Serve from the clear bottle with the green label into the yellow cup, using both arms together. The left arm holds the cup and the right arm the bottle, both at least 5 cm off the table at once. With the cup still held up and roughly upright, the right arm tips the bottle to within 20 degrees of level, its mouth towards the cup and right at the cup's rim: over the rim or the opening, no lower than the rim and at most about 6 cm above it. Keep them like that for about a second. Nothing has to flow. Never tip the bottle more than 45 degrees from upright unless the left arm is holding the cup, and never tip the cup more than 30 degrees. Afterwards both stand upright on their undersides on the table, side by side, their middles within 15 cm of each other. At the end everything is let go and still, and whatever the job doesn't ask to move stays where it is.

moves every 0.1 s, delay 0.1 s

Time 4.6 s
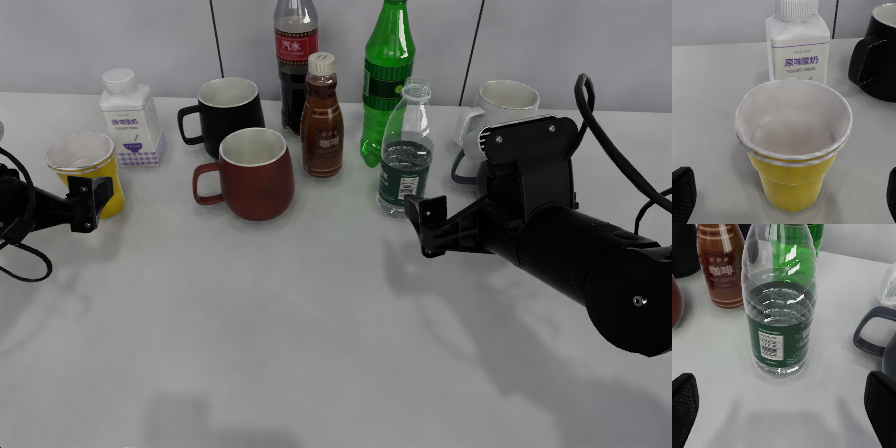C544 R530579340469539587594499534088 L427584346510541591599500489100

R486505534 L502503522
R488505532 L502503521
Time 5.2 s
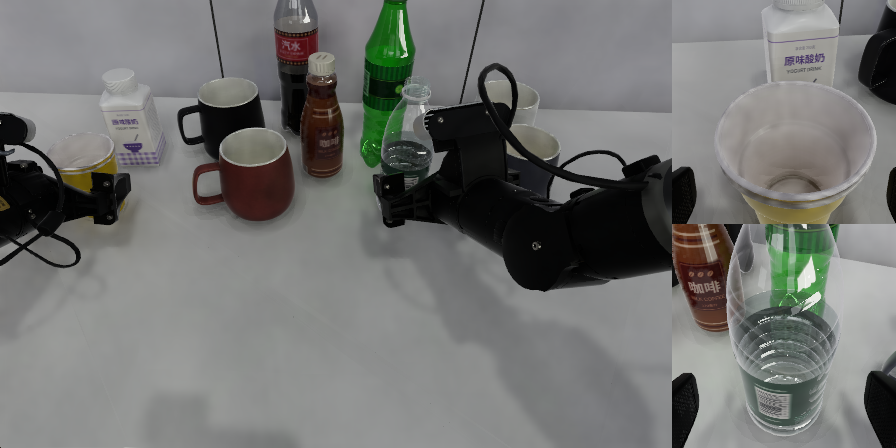C544 R525584353471540587595500532088 L427588353510541591599500489100

R497499516 L502497511
R498498514 L501496510
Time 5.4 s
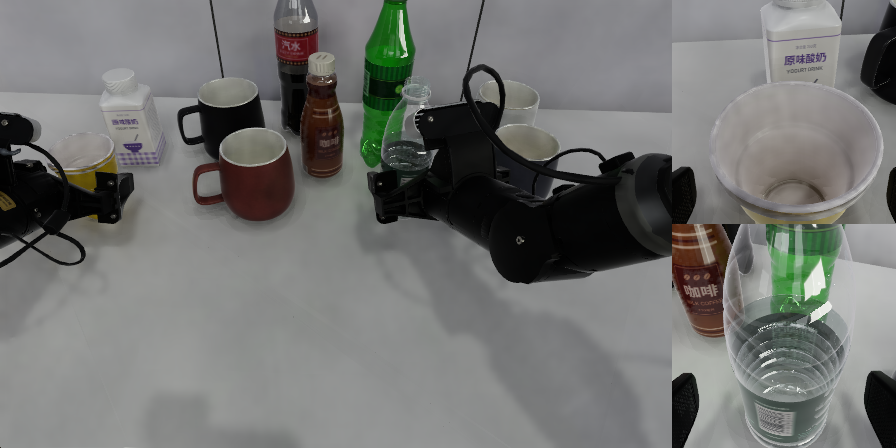C544 R524586356471539587595499532088 L428589355510541591599500489100

R498497513 L501497510
R499497512 L502497509
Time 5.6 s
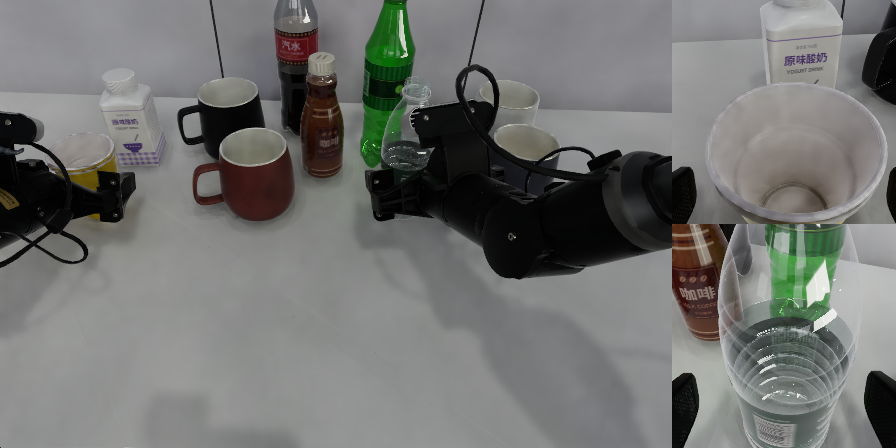C544 R523586357471539587595499532088 L428589356510541591599500489100

R499497512 L502496509
R499498512 L502496509
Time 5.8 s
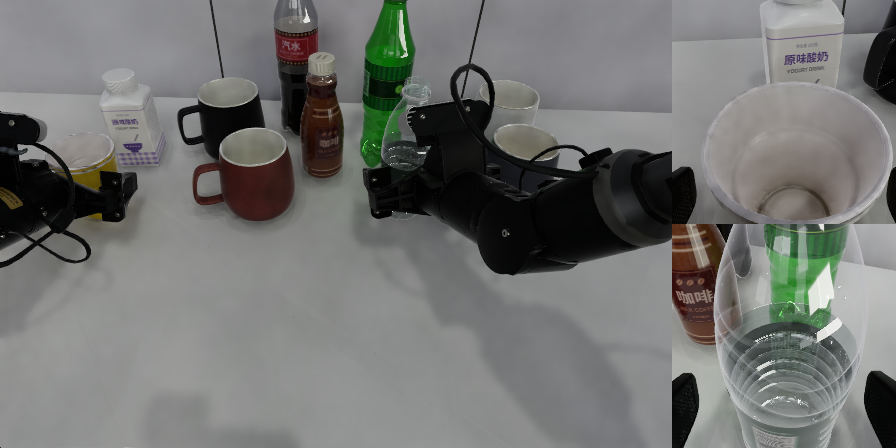C544 R523587358471539588595499531088 L428590356510541591599500489100

R499497509 L501495508
R500496506 L501494506
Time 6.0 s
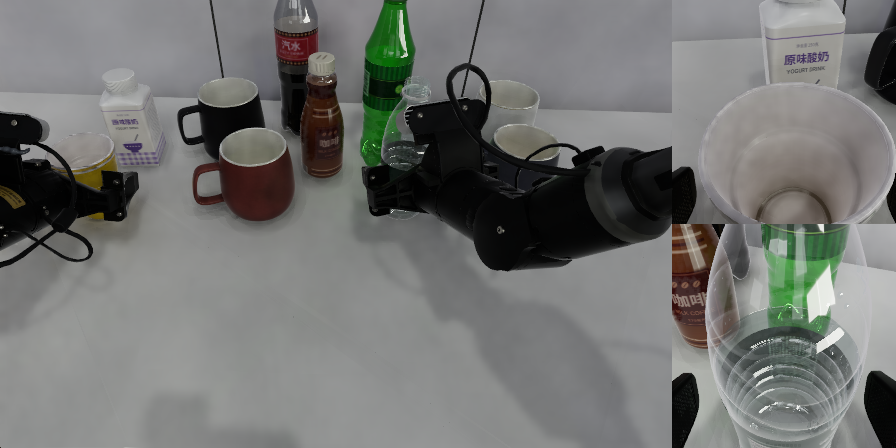C544 R522587360471539588595499531088 L428590357510541591599500489100

R501495504 L501494505
R501495504 L501494505
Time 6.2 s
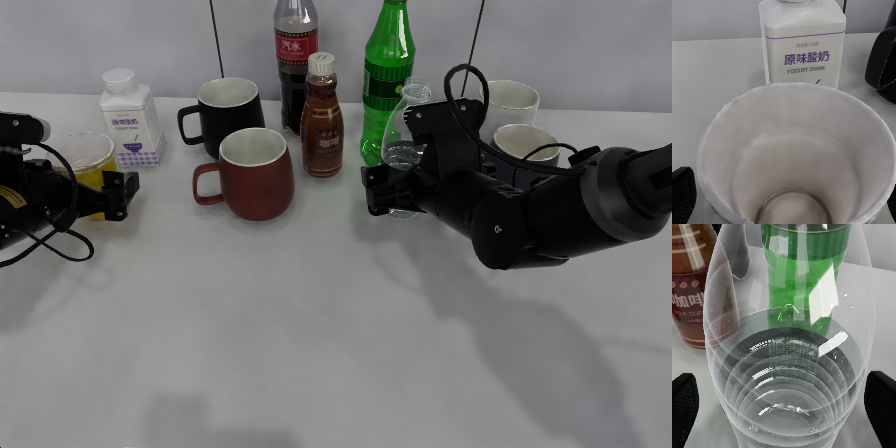C544 R522587360471539588595499531088 L428591357510541591599500489100

R501495504 L501493505
R501495504 L501493505
R501495504 L501493505
R501494504 L501494505
R500495503 L501494505
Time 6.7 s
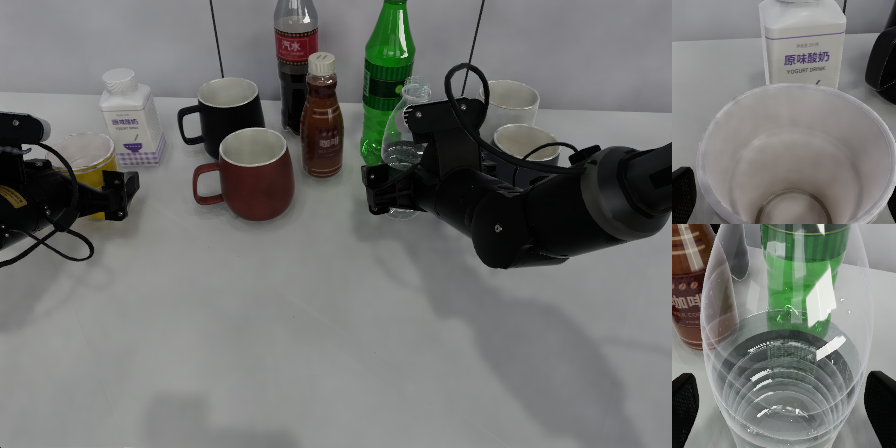C544 R523587360471538588595499531088 L428590358510541591599500489100

R500497501 L501495503
L501496503
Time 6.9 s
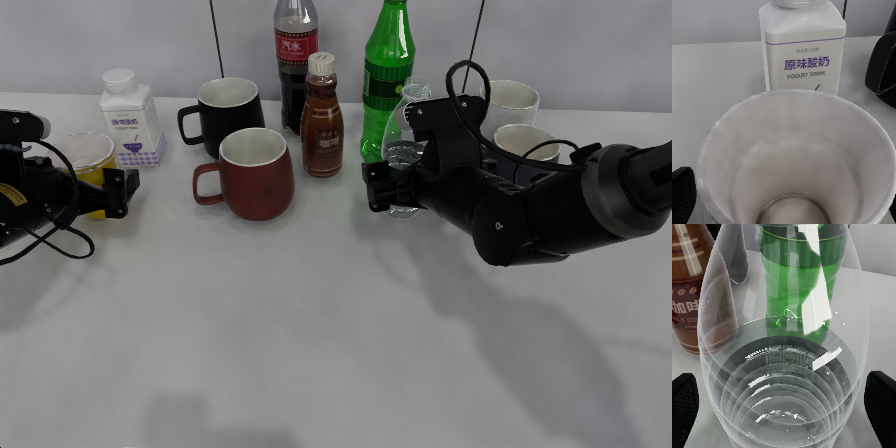C544 R523587361471538588595499531088 L428590358510540591599500490100

L501496503
L501496503
L501496502
L501496502
L501497502
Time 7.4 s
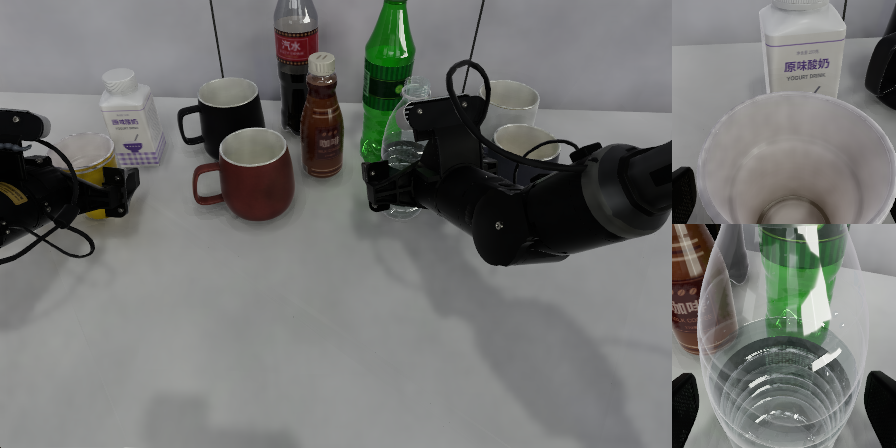C544 R523586361471538588595499531088 L428590358510540591599500490100

L501497502
L501497502
L501497501
L501498501
L501498501
L501498501
L501498501
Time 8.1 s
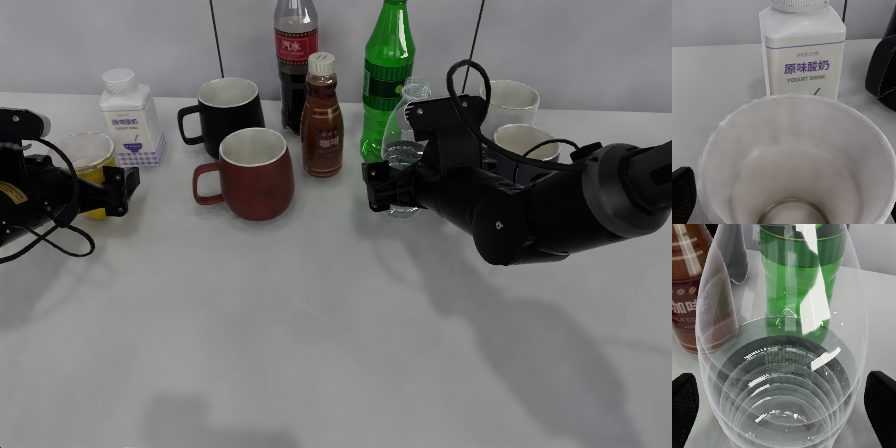C544 R523586361471538588595499531088 L428589358510539591599500490100

L501498501
L501498501
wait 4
R500500500500501500494 L501500500500500500494
R500500500500501500494 L500500500500500500494
R500500500500500500488 L500500500500500500488
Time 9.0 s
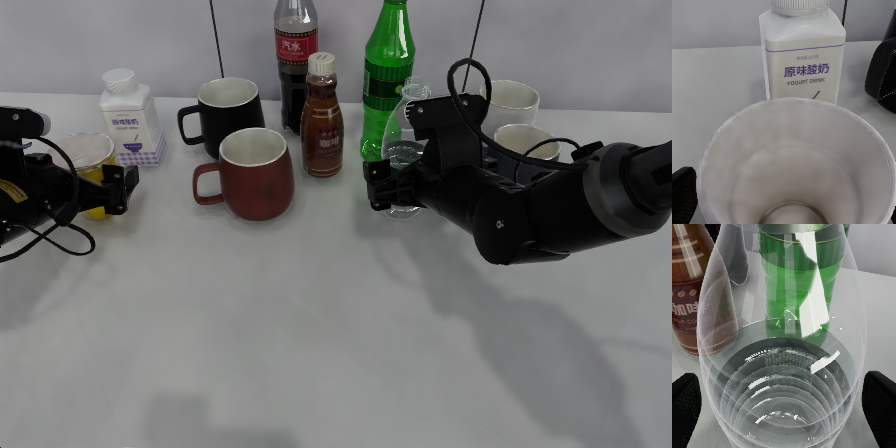C544 R523586361471538588595500531083 L428589359510539591599500489095

R499500500500500500488 L500500500500500500488
R500500500500500500488 L500500500500500500488
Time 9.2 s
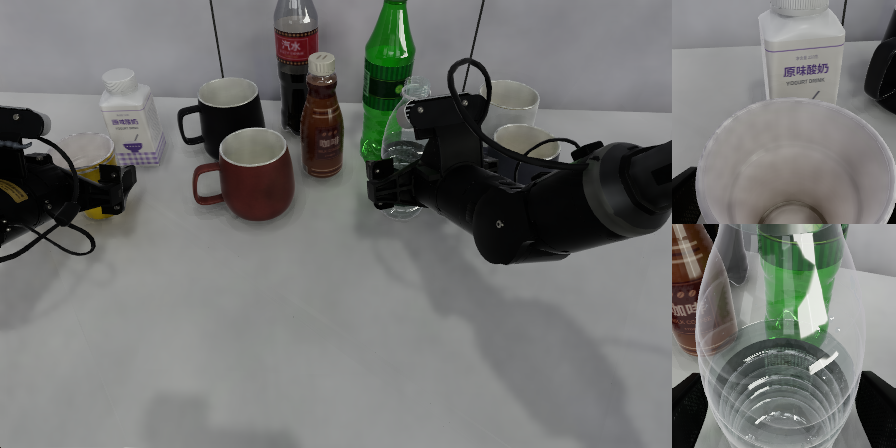C544 R523586361471538588595500531076 L428589359510539591599500489088

R500500500500500500488 L500500500500500500488
R500501500499500500488 L500500500500500500488
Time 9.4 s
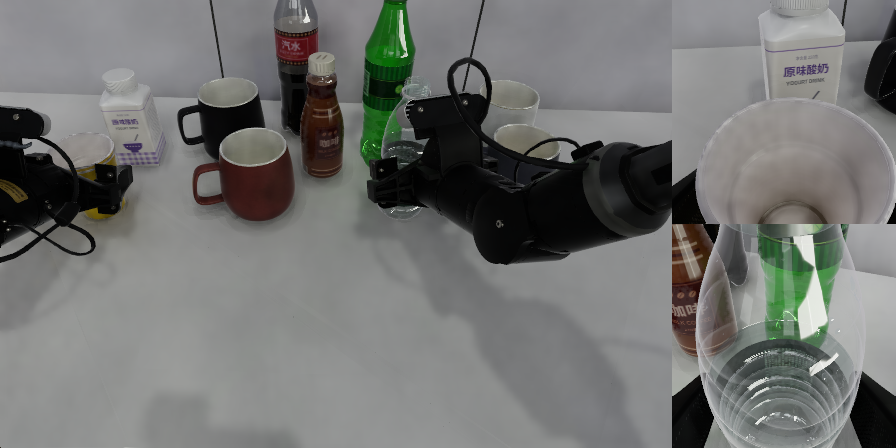C544 R523586361471538588595500531067 L428589359510539591599500489079

R500501500500500500488 L500499500500500500488
R500501500500500500488 L500500500500500500488
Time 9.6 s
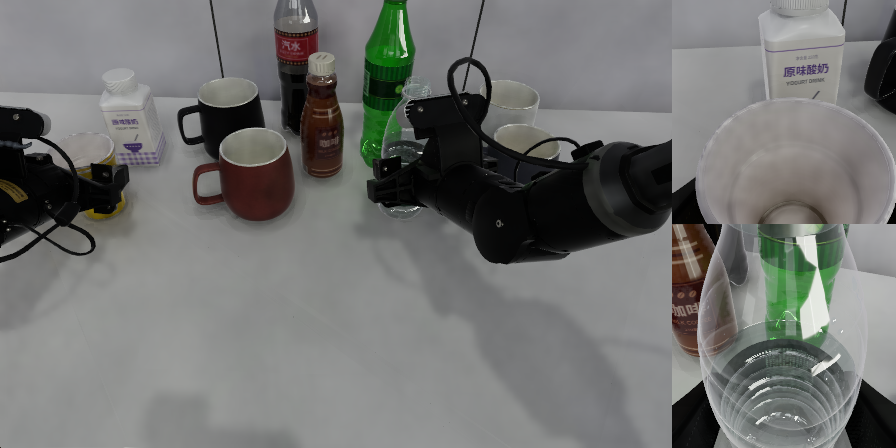C544 R523586361471538588595500531060 L428589359510539591599500489070

R500500500500500500494 L500500500500500500488
R500500500500500500494 L500500500500500500488
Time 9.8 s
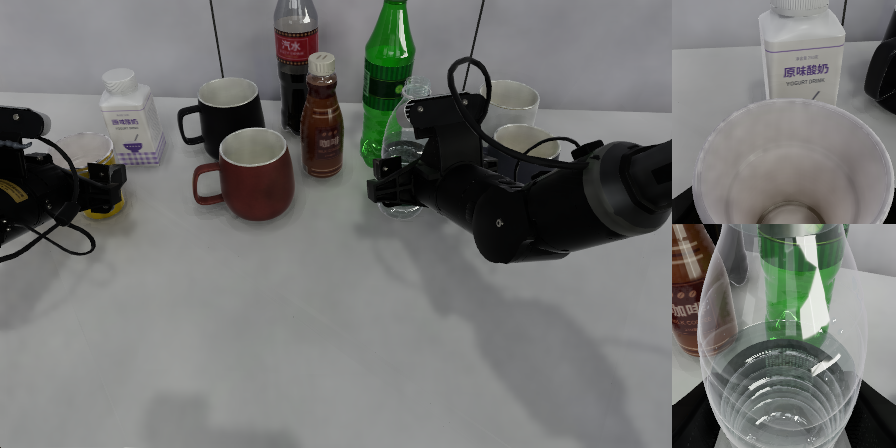C544 R523586361471538588595500531060 L428589359510539591599500489065

R500501500500500500494 L500500500500500500494
R500501499500500500504 L500500500500500500494
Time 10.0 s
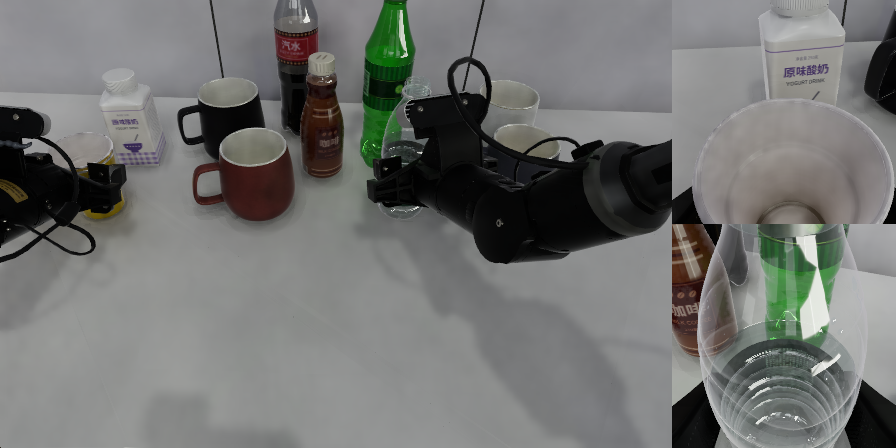C544 R523586361471538588595500531060 L428589359510539591599500489065

R500489499 L500490499500500500494
R500477498 L500481498500500500504
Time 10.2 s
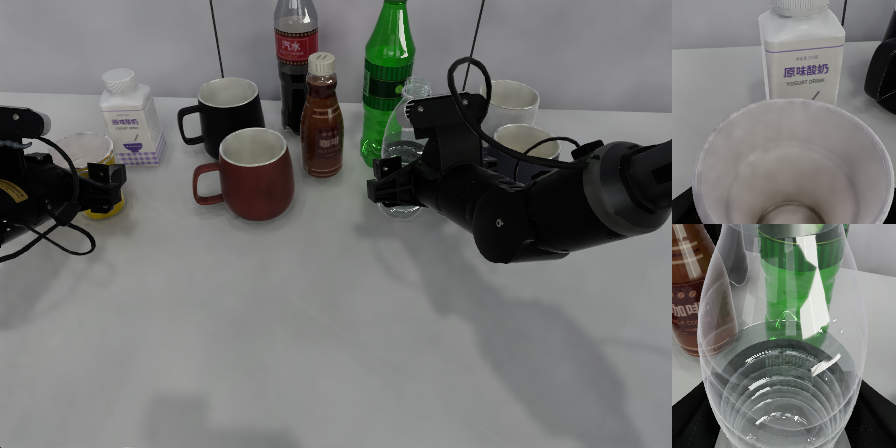C544 R523586361471538588595500531060 L428589359510539591599500489065

R500460495 L500468494
R499443493505500501500 L500461490
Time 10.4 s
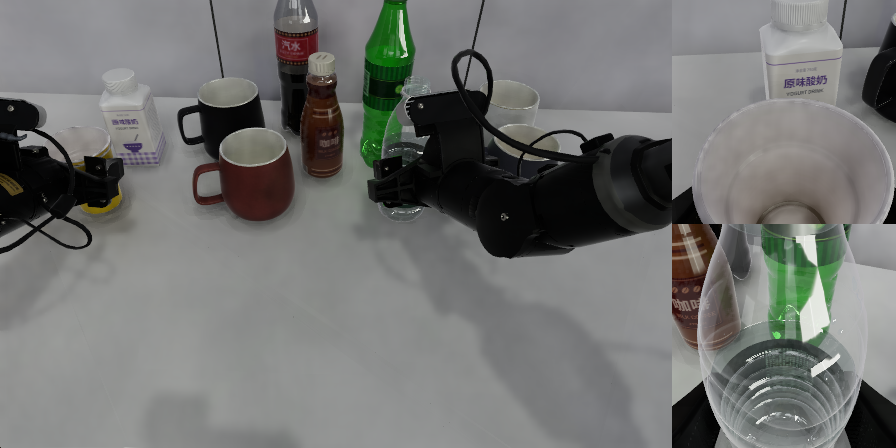C544 R523585359471542586595500532060 L428585358510539592599500489065

R498441492508499502500 L500466486
R497449490508499503500 L500475485
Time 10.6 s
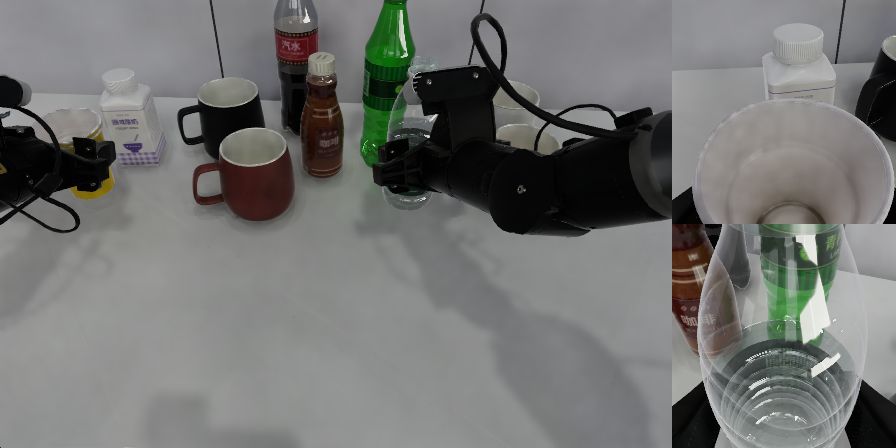C544 R524575358471540587595500531060 L428577357510538592599500490065

R497467493506499502500 L500488489
R497480497505500501500 L500497493
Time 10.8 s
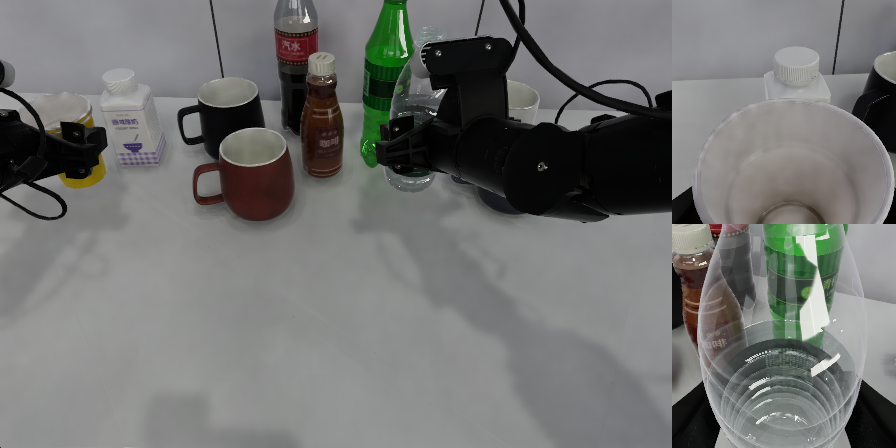C544 R523571357470538587595500532060 L428574355510537592599499490065

R498488499504500501500 L500502495
R498490500503500501500 L500503496
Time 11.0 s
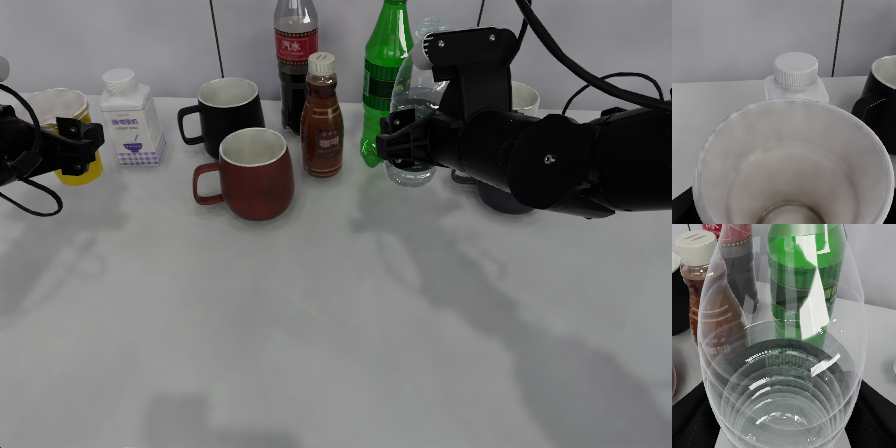C544 R523570356470538587595500532060 L428573355510538592599499490065

R498490500504500501500 L500503496
R498489501504500501500 L500503496
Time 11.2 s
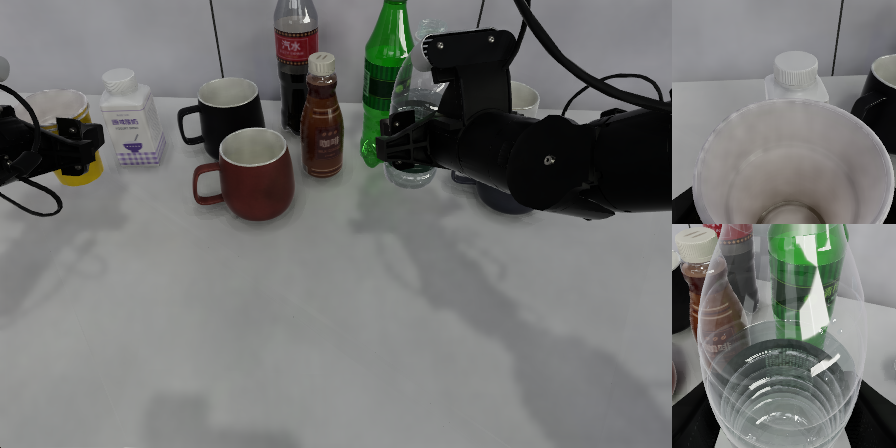C544 R523570356470539587595500533060 L428573355510538592599499490065

R499488501504500501500 L500503496
R498488501504500501500 L500503497
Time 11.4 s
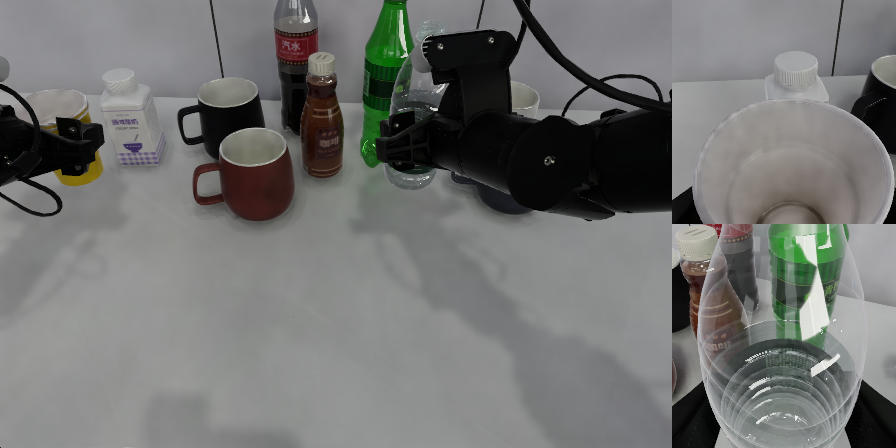C544 R523570356470539587595500533060 L428573355510538592599499490065

R498488501504500501500 L500504497
R498488501504500501500 L500503497
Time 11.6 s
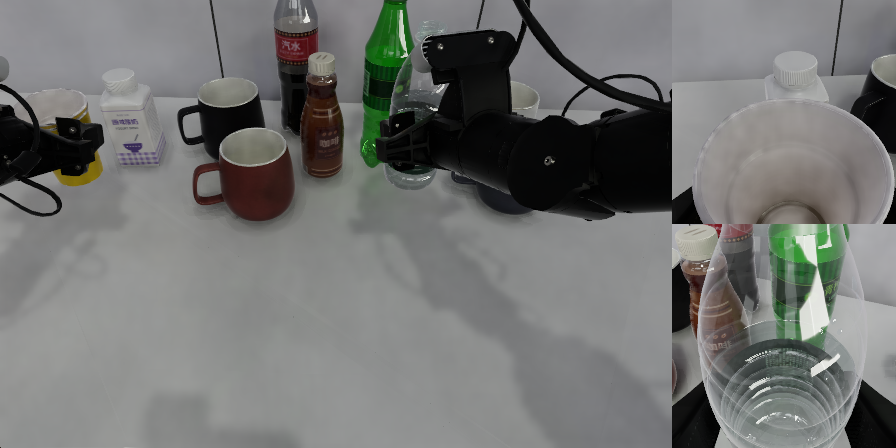C544 R523570356470539587595500533060 L428573355510538592599500490065

R498488501504501501500 L500503498
R498488502504501501500 L500503498
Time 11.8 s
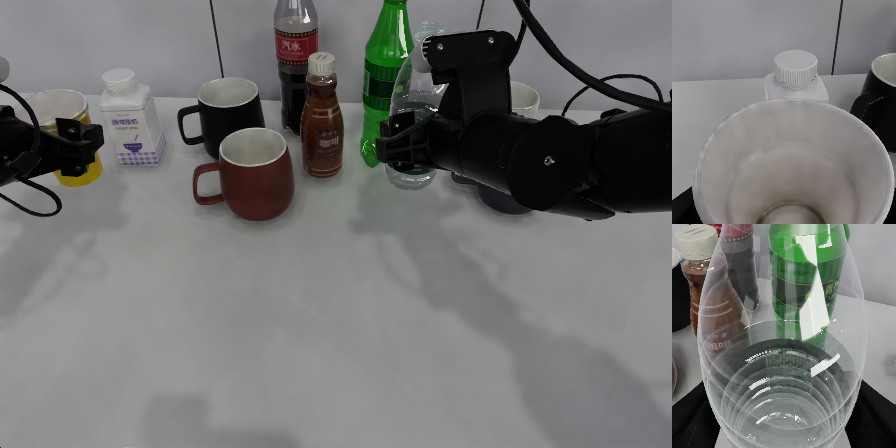C544 R523570356470539587594500533060 L428573354510538592599500490065

R499489502504500501500 L500503498
R500489502504501502500 L500503498
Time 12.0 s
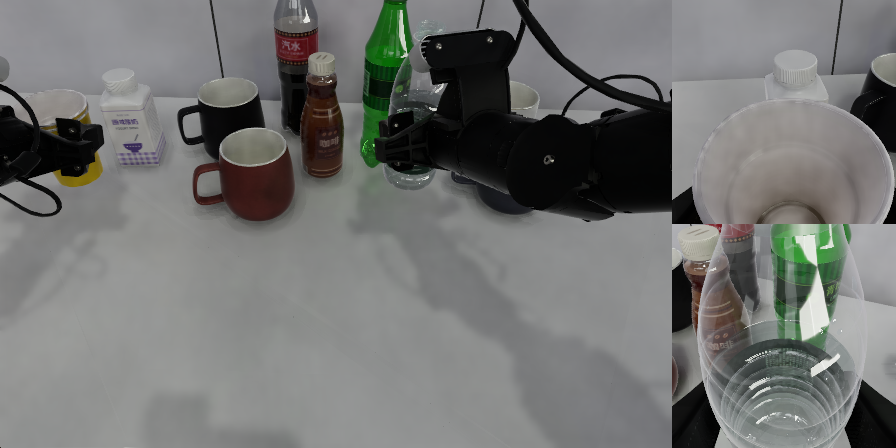C544 R523570356470539587595500533060 L428573354510538592599500490065

R499489502504500501500 L500503498
R499489502504500501500 L500503498
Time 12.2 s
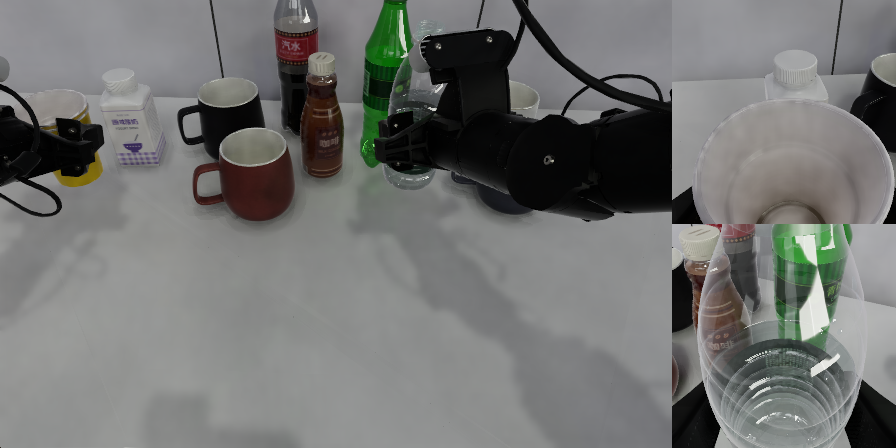C544 R523570356470539587594500533060 L428573354510538592599500490065

R499489502504500501500 L499502498
R499489502504500501500 L499501499
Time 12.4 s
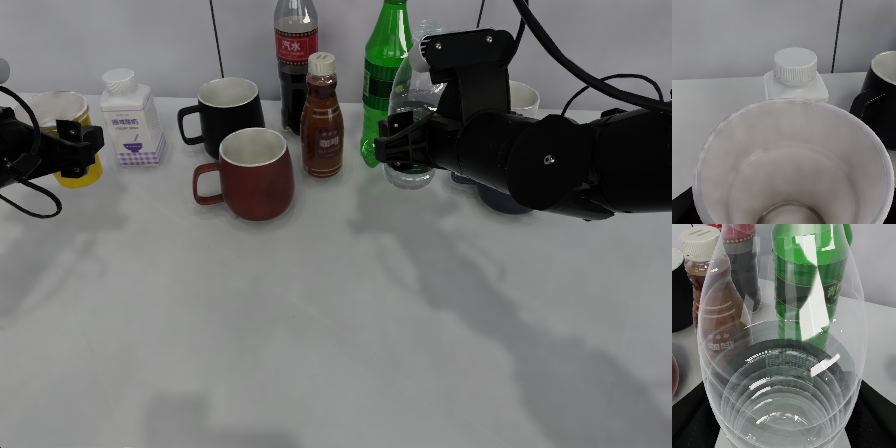C544 R522570356470539587594500533060 L428573354510539592599500490065

R499490502504501502500
R499490502504501502500
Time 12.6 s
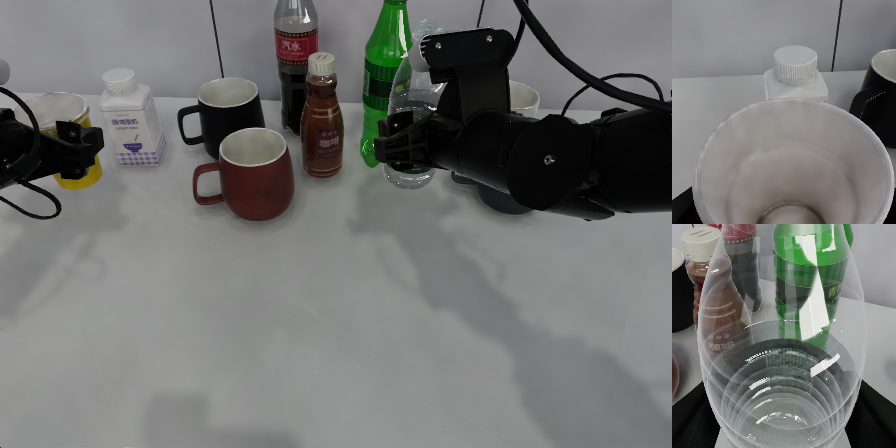C544 R522570356469538587594500533060 L428573354510539592599500490065

R499490502504501501500
R500490502504501501500
R500490503504501501500
R500490503504501501500
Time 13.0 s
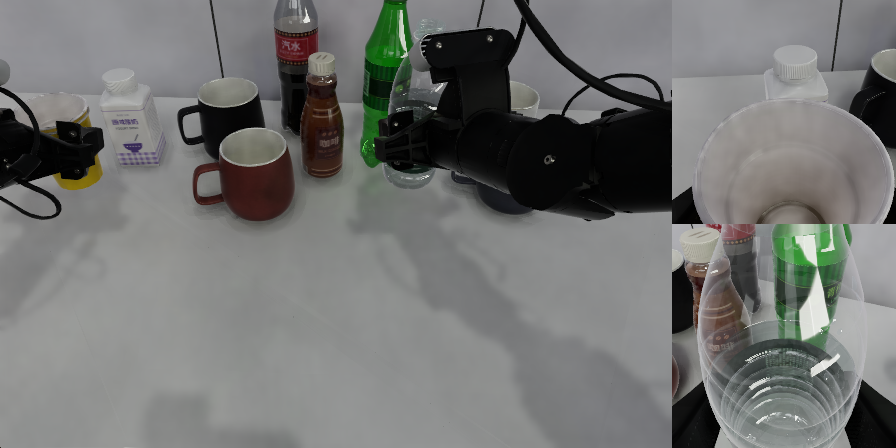C544 R522570356470538587594500533060 L428573354510539592599500490065

R500490503504501502500
R500490502504501501500
R500490498504500501500 L509499491500503501500
R500489494504499501500 L517497482500506500500
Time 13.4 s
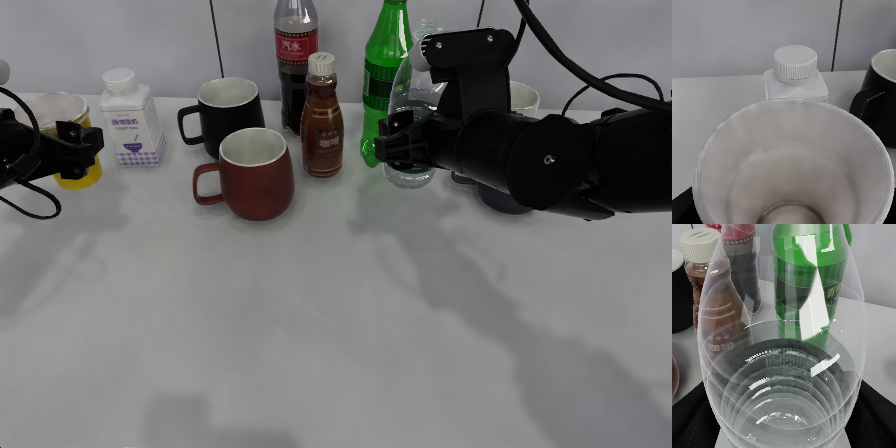C544 R523570356470538587594500533060 L428573354510539592599500489065

R500488490504498502500 L527496475500509500500
R498488487504497501500 L533496472500511500500
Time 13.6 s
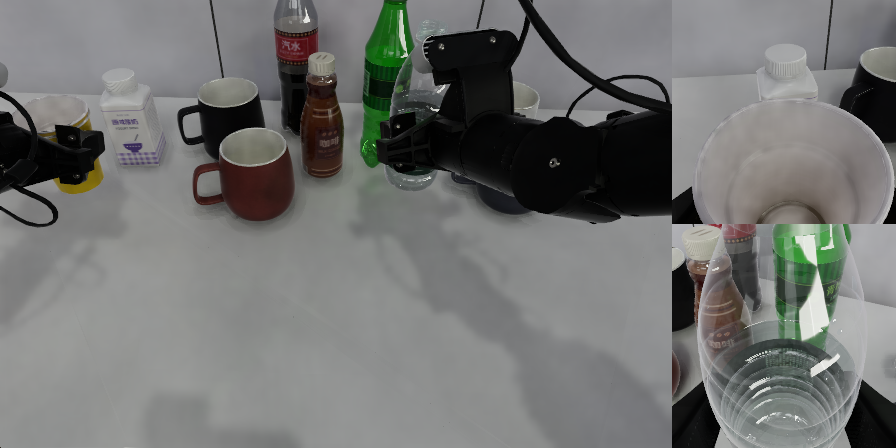C544 R523569354469538587594500534060 L430573350512539591599500486065

R498488486504496501500 L535496471500512500500
R498489486503496501500 L536497471500512500500
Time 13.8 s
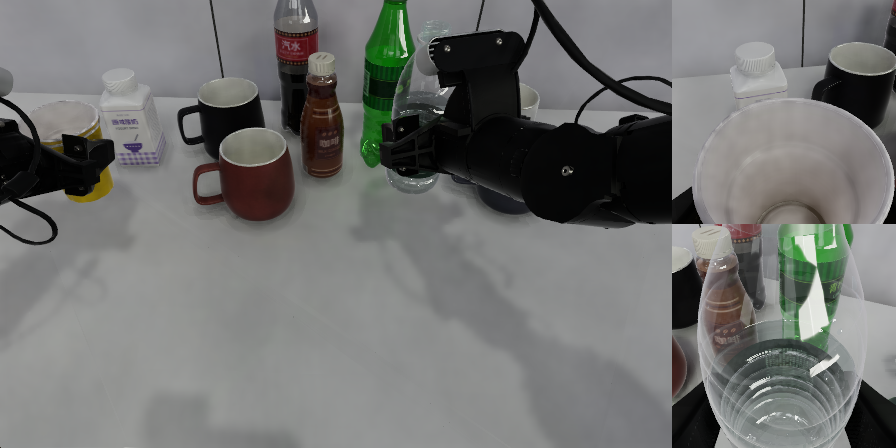C544 R523569352468538587594500535060 L436572346518539590598500480065

R497490485503496502500 L537497472499513500500
R497491485503497501500 L537498473499513500500
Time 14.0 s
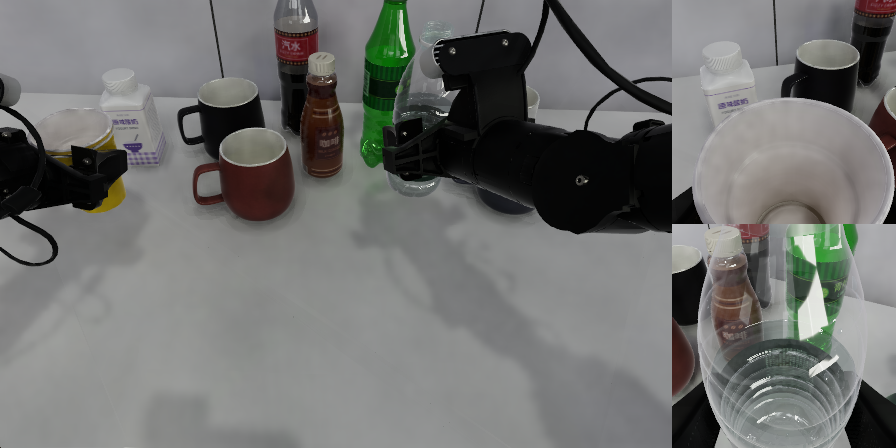C544 R523568350466537586593500537060 L441571341525538589596500473065

R497492485502496501500 L537498474499513500500
R498492485502496501500 L539499474500514500500
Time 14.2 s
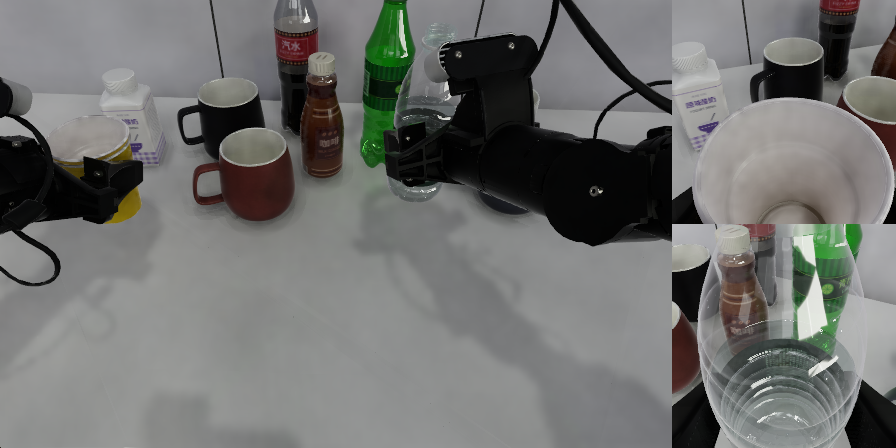C544 R523567347464537586592500539060 L447570336531539587594500466065

R498492485502496501500 L539499475500514500500
R498492485503496501500 L539499477500514500500
